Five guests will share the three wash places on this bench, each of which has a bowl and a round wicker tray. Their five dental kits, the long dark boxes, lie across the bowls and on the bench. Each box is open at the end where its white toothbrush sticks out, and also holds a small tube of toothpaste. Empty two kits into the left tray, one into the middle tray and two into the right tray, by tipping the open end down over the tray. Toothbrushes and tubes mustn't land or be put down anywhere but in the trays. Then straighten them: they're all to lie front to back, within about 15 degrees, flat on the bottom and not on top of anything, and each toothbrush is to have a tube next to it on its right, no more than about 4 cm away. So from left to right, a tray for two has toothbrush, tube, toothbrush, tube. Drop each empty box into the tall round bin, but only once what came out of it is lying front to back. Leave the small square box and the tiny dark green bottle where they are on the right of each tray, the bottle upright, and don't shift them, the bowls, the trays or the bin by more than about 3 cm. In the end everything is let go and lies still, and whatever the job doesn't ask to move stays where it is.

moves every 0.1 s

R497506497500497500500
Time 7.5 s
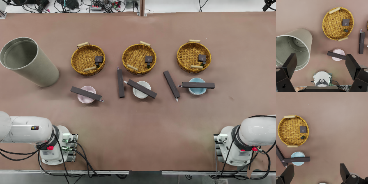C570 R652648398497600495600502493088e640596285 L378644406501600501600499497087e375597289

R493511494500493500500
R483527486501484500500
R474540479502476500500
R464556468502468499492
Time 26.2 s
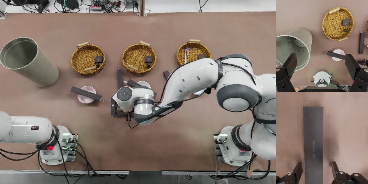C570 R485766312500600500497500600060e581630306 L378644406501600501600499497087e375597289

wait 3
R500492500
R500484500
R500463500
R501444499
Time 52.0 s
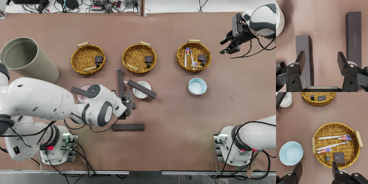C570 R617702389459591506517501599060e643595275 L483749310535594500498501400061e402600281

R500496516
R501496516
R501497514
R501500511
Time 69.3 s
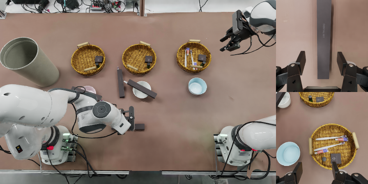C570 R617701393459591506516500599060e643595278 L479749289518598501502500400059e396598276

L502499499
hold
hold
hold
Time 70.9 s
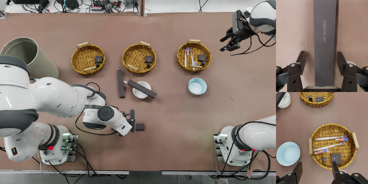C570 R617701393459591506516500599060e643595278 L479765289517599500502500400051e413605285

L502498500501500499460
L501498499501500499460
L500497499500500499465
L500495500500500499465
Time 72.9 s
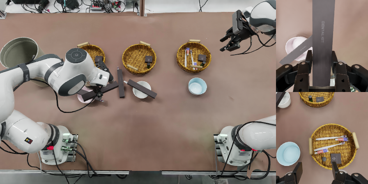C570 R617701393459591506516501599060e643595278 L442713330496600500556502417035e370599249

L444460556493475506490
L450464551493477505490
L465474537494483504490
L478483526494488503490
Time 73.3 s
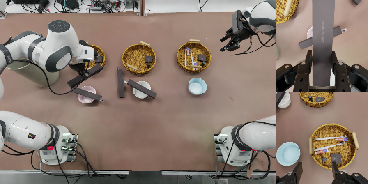C570 R617701393459591506516501599060e643595278 L425702346491599495574503433035e373598251

L493492513495494501490
L501497505495497500490
L504499500496500500490
L504500499497501500490
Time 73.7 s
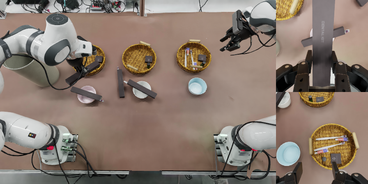C570 R617701393459591506516501599060e643595278 L423701349491599492577503437035e374597254

L504499498497501500490
L504499498497501499490
L504499499
L504500499
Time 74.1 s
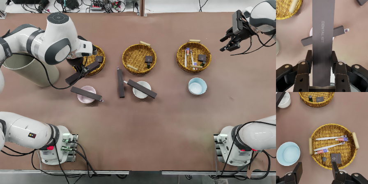C570 R617701393459591506516501599060e643595278 L424700349490599491577502437035e374597255

L504500499
L503500499
L502500498
L502500498
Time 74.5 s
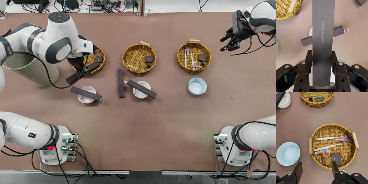C570 R617701393459591506516501599060e643595278 L424701349490599490577502437035e375597256

L502500498
L502500498
L502500497
L503500497
L503500497
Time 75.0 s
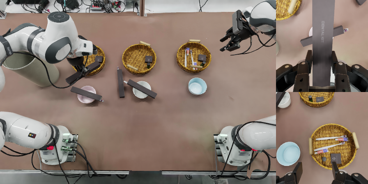C570 R617701393459591506516501599060e643595278 L424701349491599490577501436035e375597256

L502500498
hold
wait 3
L492496501500498501490
L486491503499496502490
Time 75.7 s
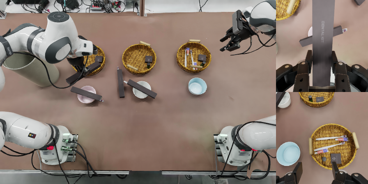C570 R617701393459591506516501599060e643595278 L424700348491599489577500436035e374597256

L468479508496491505490
L452467513494487507490
L433454521491481509490
L419446528490478512490
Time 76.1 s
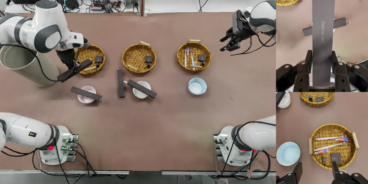C570 R617701393459591506516501599060e643595278 L415694349491598481583496444035e374597257

L412443531488476513490
L411444533486475513490
L413448535485475513490
L413451538483474513490
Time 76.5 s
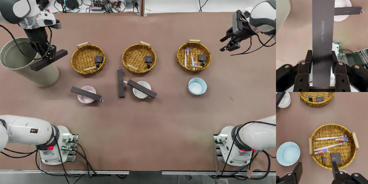C570 R617701393459591506516501599060e643595278 L388674355492593464594495467035e375596265

L412458540483475512490
L409463542483476512490
L408474544483478510490
L407483545484480509490
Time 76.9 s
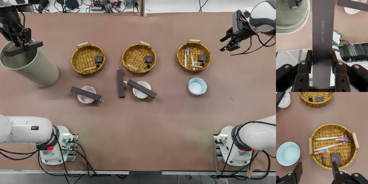C570 R617701393459591506516501599060e643595278 L363663363498586449599496490035e373596284

L416501542486484508490
L423515538488488507490
L440528530491493506490
L452535523494497506490
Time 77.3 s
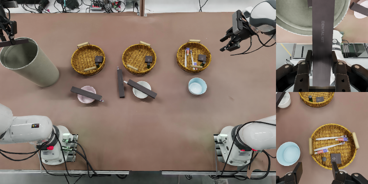C570 R617701393459591506516501599060e643595278 L346666372504581442600497503035e370601302

L465530516496500506490
L473524512498501506490
L478513508500502506490
L481506506500502506490
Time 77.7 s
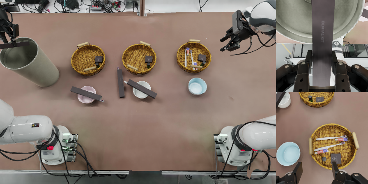C570 R617701393459591506516501599060e643595278 L341674375505579439600498505035e368604308

L482502505501502505525
L482502504500502505525
L483502504500502505525
L483502504500502505519
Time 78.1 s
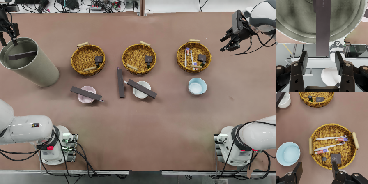C570 R617701393459591506516501599060e643595278 L340674375503579439600500504056e368604309

L486503504500501504508
L491503504
L496503503
L499502503
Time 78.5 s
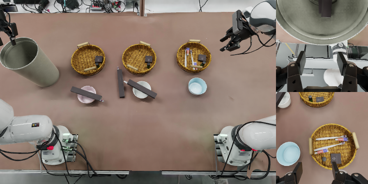C570 R617701393459591506516501599060e643595278 L336675376500579439600502504059e368604309

L501501502
hold
hold
L500498498
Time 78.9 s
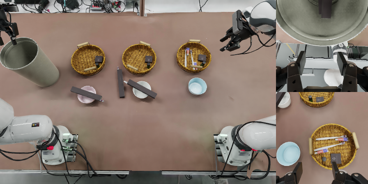C570 R617701393459591506516501599060e643595278 L337675377500579439600502503059e367604310

L500498498
L501499498
L501499498
L501499498
L501499498
L501499498
L501499498
L501499498
L501499498
L501499498
L501499498
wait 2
L508500498502499500500
L516501497503497500500
L537503493505494501500
L557506490508490501500
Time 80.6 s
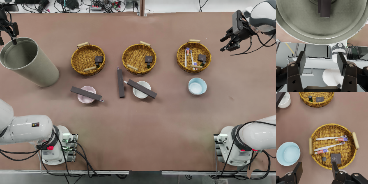C570 R617701393459591506516501599060e643595278 L340674376500579439600504505059e368603308

L581513486512486500500
L595517483514484500500
L601524478515483501500
L602529475516482501500
